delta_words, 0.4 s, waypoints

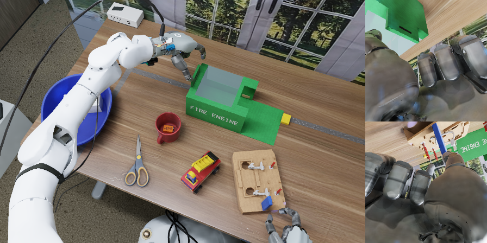R 271 929 173, -22 64 74, -90 15 -41, 24, tips -55 -145 233, -52 -176 233, -23 -142 136, -2 -144 133, 17 -151 126. L 35 844 635, 17 98 -5, 38 -2 92, 84, tips -89 117 220, -92 216 220, -45 148 126, -24 150 123, -4 157 116. Camera 1034, 0 89 46, 100 0 0

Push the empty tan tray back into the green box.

R left 8 down 14 away 15 tipnear 2 cw 13 tipleft 6 open 3t500499500 L right 0 open 2t500500500i500499500l500500500
